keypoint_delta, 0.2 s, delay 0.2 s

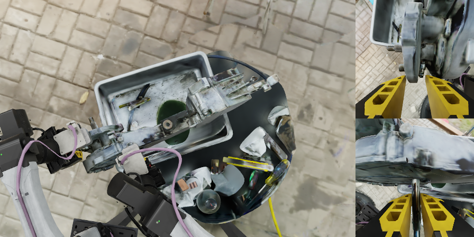R -108 971 16, -26 80 54, 90 0 43, 16. L -276 955 63, 39 91 16, 45 -4 -89, 36. Camera 1193, 0 99 14, 100 0 0

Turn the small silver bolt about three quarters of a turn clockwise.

R501505499515504502487504489 L502495497494504504496499505
